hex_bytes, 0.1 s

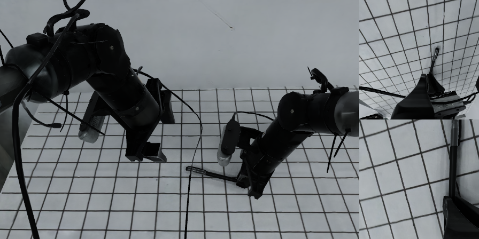R 115 552 319, -29 96 2, 28 6 96, 7. L -42 418 326, 33 94 11, 19 -18 97, 70. Camera 570, -2 75 66, 100 3 0

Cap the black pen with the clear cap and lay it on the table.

800800800800800800FFF7FC7FA8028008008004BB
